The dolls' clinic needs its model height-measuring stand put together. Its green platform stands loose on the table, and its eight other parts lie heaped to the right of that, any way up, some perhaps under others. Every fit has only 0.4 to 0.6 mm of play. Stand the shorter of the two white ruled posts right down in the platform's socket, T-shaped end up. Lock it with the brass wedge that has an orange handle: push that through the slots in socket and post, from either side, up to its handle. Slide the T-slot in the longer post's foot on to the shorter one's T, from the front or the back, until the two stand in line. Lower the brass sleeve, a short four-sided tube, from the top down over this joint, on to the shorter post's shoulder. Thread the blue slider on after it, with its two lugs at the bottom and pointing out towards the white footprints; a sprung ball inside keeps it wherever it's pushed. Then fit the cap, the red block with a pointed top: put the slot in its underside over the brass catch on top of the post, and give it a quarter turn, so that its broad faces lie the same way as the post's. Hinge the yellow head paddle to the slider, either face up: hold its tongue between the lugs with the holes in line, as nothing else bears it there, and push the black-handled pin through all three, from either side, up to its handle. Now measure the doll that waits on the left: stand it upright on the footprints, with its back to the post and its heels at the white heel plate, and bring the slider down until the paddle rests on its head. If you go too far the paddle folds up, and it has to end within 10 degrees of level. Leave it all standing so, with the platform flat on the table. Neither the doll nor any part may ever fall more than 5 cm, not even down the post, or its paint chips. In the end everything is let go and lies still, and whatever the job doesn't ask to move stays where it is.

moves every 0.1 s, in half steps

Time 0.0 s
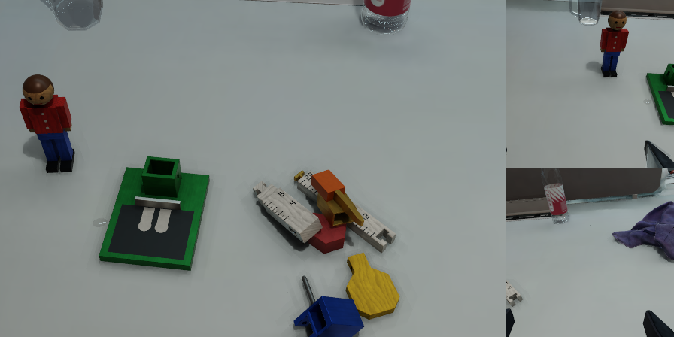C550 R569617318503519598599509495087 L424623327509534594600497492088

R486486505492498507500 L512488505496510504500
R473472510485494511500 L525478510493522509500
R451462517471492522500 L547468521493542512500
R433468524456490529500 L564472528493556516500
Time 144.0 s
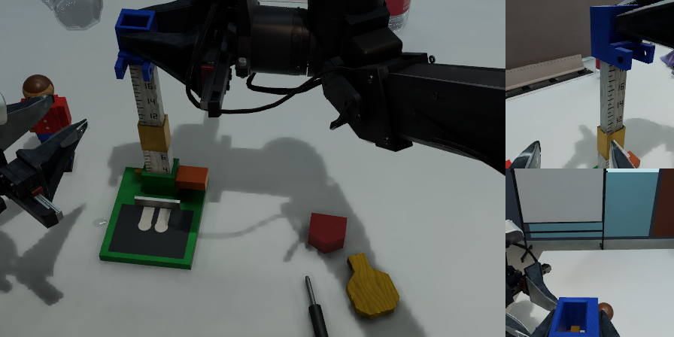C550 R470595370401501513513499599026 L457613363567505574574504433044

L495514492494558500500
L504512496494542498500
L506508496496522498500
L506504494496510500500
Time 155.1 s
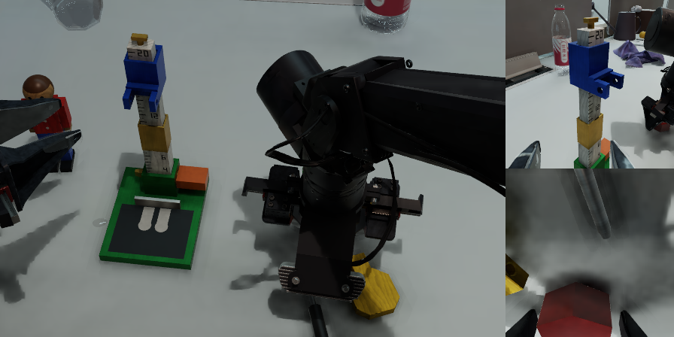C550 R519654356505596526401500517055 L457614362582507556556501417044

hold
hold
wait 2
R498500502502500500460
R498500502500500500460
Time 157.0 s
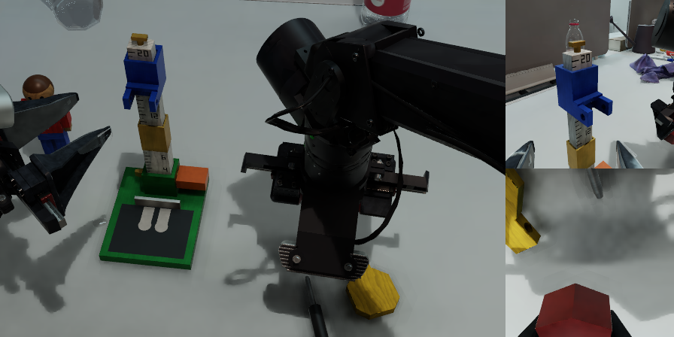C550 R518644357504596527402499519038 L464610360573499569569502427051

R470404504500532534490 L525484512507474484500
R454390507495550552490 L511492509503484490500
R445382510490562565490 L500496506502492496500
R439386510483568573490 L496498502
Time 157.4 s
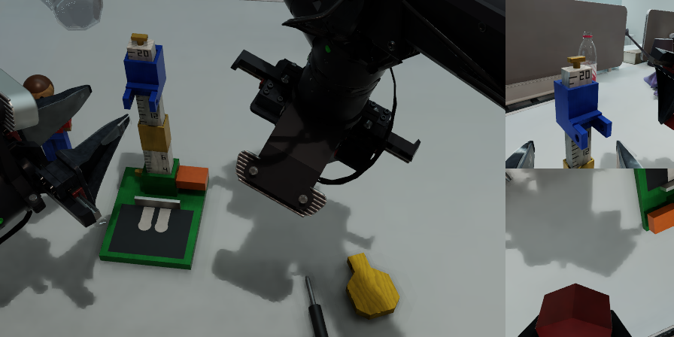C550 R509624360481594527417470547038 L467609362567494574575500433051

R435394510477568576490
R433404510469564576490
R431414513463560577490
R429426511455554575490
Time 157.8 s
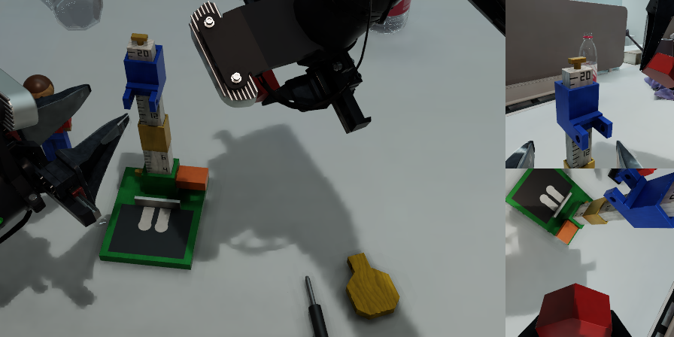C550 R496606364450583526463453580038 L467609362566494575575500434051

R425426513451548575490
R423430517445542576490
R423434517439538576490
R423446517432528571490
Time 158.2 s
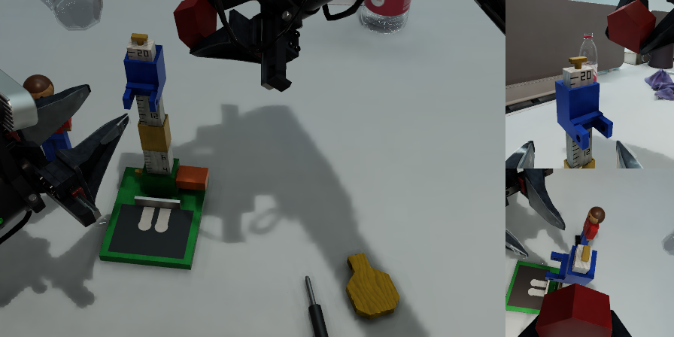C550 R483594368424562519505477597038 L467609362566494575575500434051

R423452517430520567490
R435478512438512556490
R445494512445506546490
R464506506466500530490
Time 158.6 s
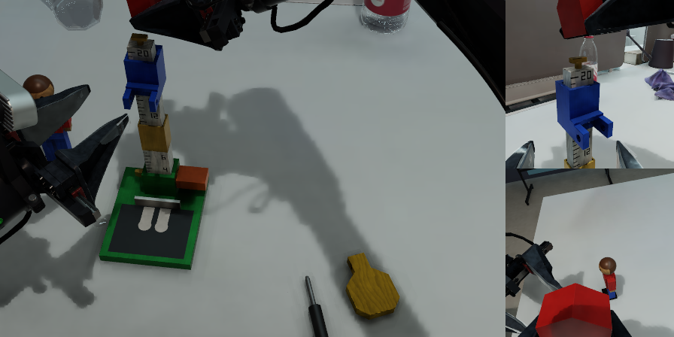C550 R472593372409541508516517597038 L467609362566494575575500434051

R480516501483498517490
R490504499495498510490
R494488498501498508490
R496484496502498506490
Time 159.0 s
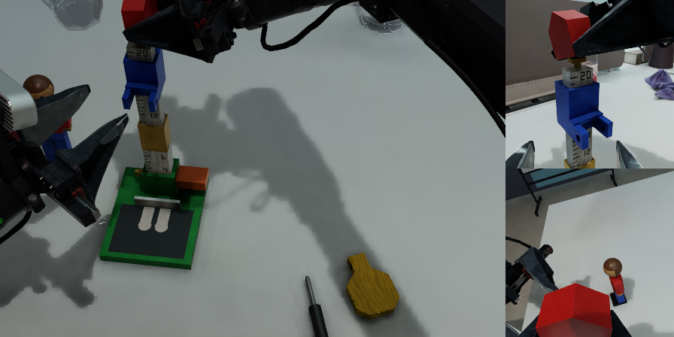C550 R471596373408538506516523596038 L467609362566494575575500434051

R498484496
R498484496
R498484496
R498484494
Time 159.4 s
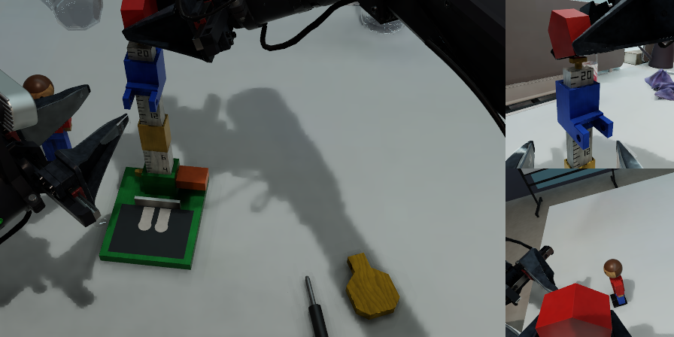C550 R471596373407537506515523596038 L467609362566494575575500434051

R498488496
R498492498
hold
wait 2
L506502500500488500500
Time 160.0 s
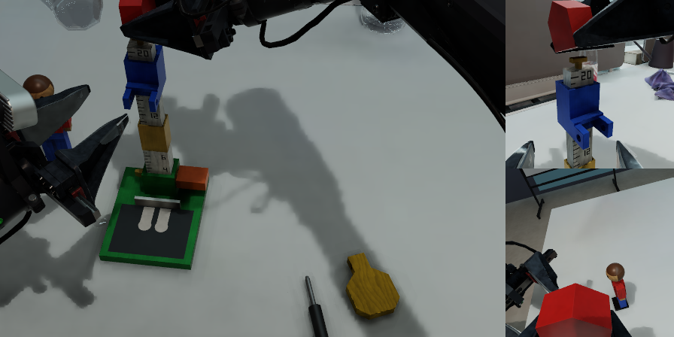C550 R471595372407536505514523596038 L467609362565494576576500435051

L510504499500476500500
L514502501502464500500
L514500503504456500500
L514500507502450500500
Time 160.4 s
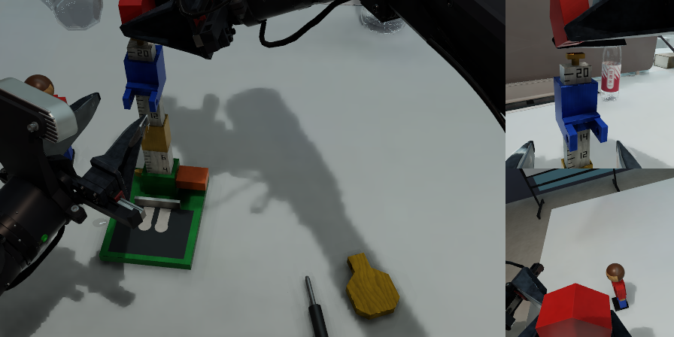C550 R471594372407536505514523596038 L470610362547494588588499453051

L513498511500448500500
L509494517500450500500
L509500521500450502500
L506502534498462504500
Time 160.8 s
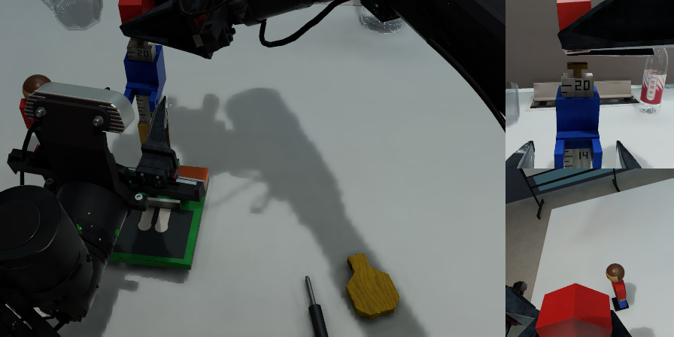C550 R471594372407536505514522596038 L474609365518492598598499482051

L505500540498476504500
L502498536498490504500
L504502526
L505502514
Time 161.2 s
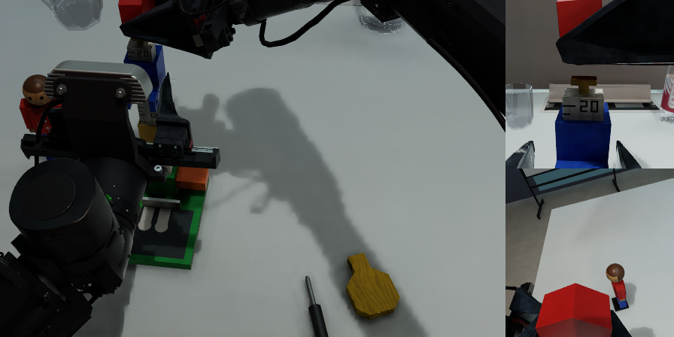C550 R471594372407536505514522596038 L473608371509493599600499491051

L506504506
L506504502
L508502501
L506500502
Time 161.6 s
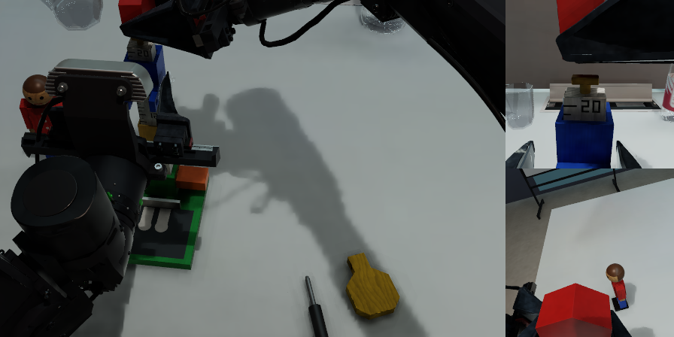C550 R471594372407536505514522596038 L473609372509493599600499491051

L506500502
L504500500
hold
hold
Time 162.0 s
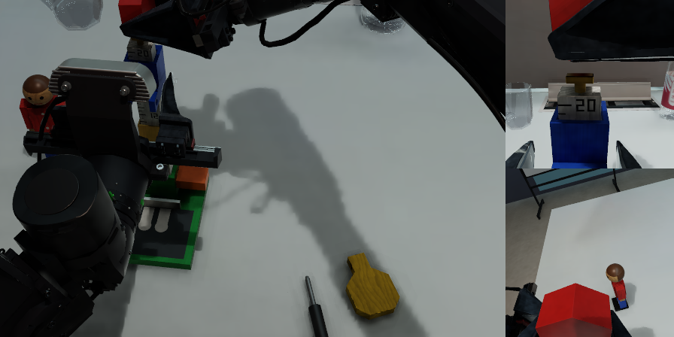C550 R471594372407536505514522596038 L474609372510494599599500490051

R500502498500500498490 L502498500500500500473
R498504496 L500498500500500500473
R498506496498498496490 L500498500500500500485
R500510496 L500500500500498498495
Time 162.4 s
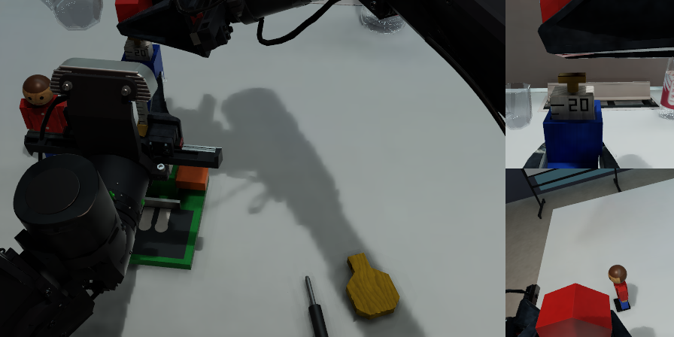C550 R470594372407536505514523596038 L474609372511494599599501489030

R502516498 L500500500500498498495
R500522500 L500498500500498498495
R500514502 L498498500500500500505
R500508502
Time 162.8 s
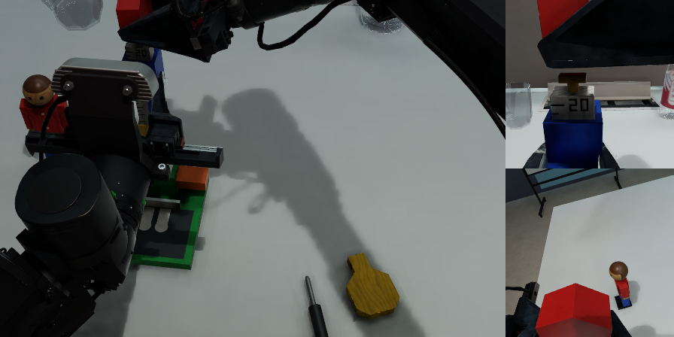C550 R470595371407537504514524596038 L474609372510494599599501490030

R500508502
R500508502
R500508502
R500508502
R500508502
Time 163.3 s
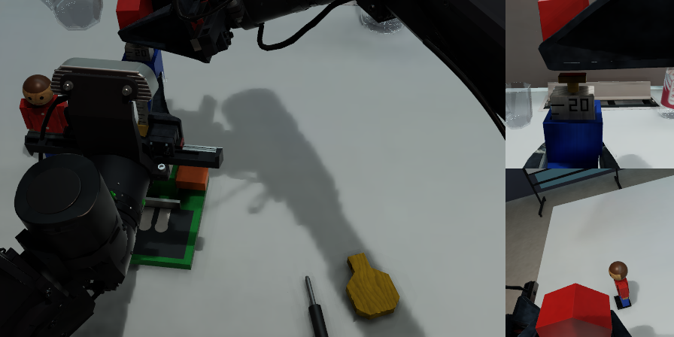C550 R470595371407537504513523596038 L474609372510494599599501490030

R500506500
hold
hold
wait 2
R500502500
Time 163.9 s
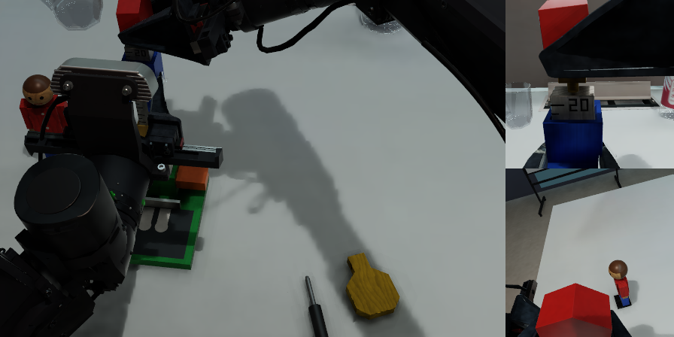C550 R470596371407537504513523596038 L474609372510494599599501490030

hold
R500502500
R498502500
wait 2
R498504500
R498504498
R498504498
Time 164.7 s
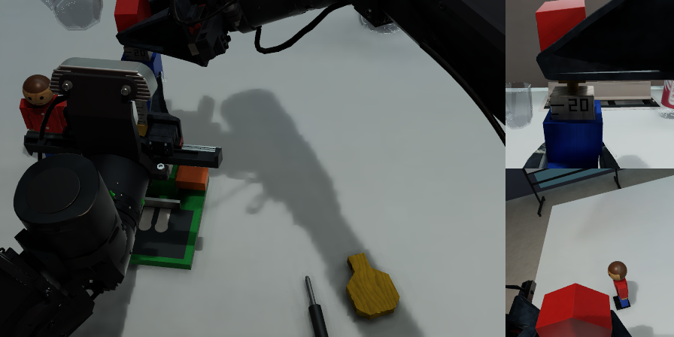C550 R469596371407537504513522597038 L474609372510494599599501490030

R498504496
R500504494
R499506492500502498490
R499506492
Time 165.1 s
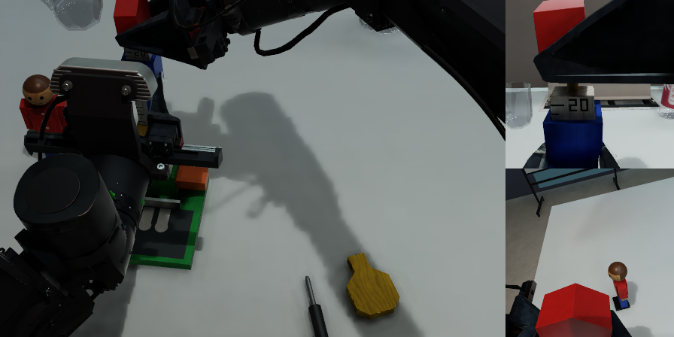C550 R469596371407537505514521597038 L474609372510494599599501490030

R500506494502500498490
R500506498504500498490
R500502498510500497490
R500502498512500497490
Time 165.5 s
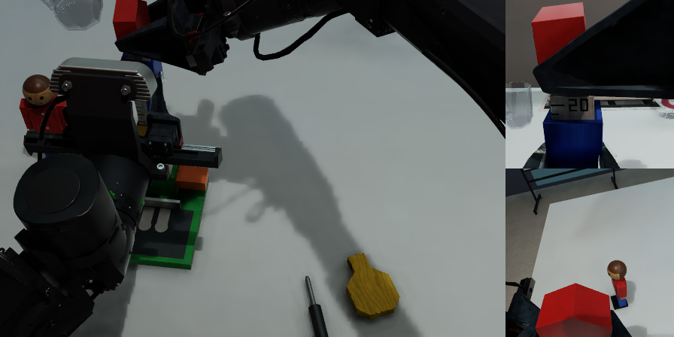C550 R469597370408537507514517597038 L474609372510494599599501490030

R500500500514500497490
R500500498514500497490
R500500500516500497490
R500500500516498499490
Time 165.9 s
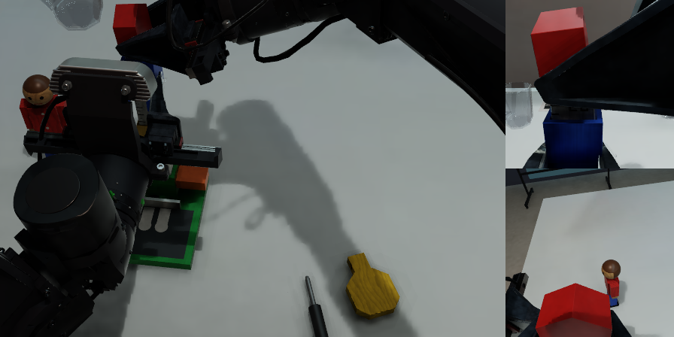C550 R469598370408539510514509599038 L474609372510494599599501490030

R500496500514498499490
R500494500514498499490
R500494500514500499490
R500494500514500499490
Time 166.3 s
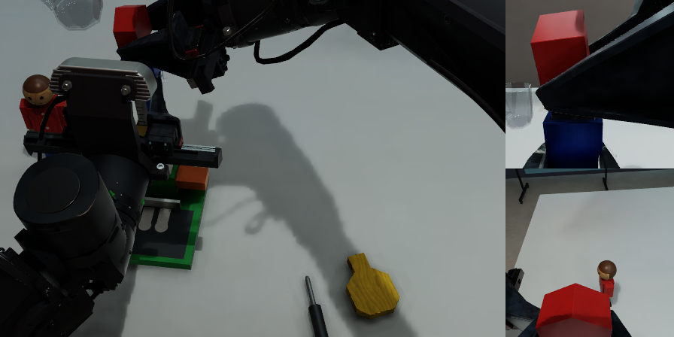C550 R469598370409539512513501599038 L474609372510494599599501490030

R500494500508500499490
R502492502
R504492502
R506494502
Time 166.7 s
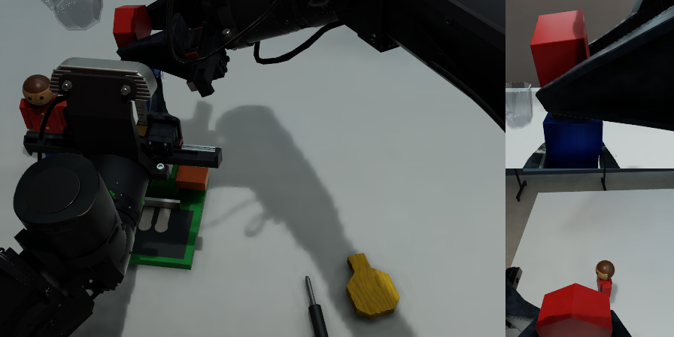C550 R469598370409539512513499599038 L474609372510494599599501490030

R508494501
R510494499
R506492496
R501492492
